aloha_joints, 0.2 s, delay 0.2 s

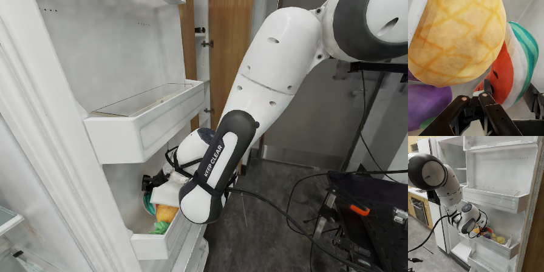R joints 2 60 2 -99 8 200 51, 766 31 70, 64 2 -77, 64 55 54, 42. Camera 414 370 521, 36 -82 -45, -92 -38 -3
[0.032, 1.052, 0.043, -1.726, 0.141, 3.493, 0.886, 0.48]

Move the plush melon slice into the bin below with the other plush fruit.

[0.062, 1.070, 0.015, -1.689, 0.147, 3.451, 0.868, 0.03]
